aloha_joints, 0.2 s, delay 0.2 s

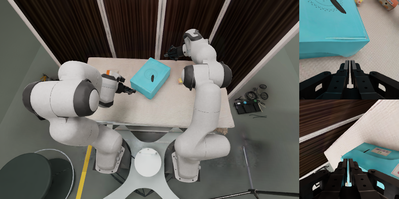R joints 6 43 -7 -86 72 116 -54, 733 -71 159, 15 81 -56, -46 -44 -77, 4. L joints -19 -12 20 -163 -81 140 63, 380 147 146, 28 -68 -67, -65 -65 39, 4. Camera -184 -6 1106, 47 3 -88, 10 -99 2
[-0.332, -0.202, 0.349, -2.845, -1.418, 2.440, 1.107, 0.05, 0.112, 0.756, -0.125, -1.505, 1.258, 2.028, -0.940, 0.05]

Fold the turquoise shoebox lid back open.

[-0.347, -0.148, 0.354, -2.834, -1.540, 2.417, 1.179, 0.05, 0.082, 0.871, -0.099, -1.352, 1.258, 1.974, -0.956, 0.05]
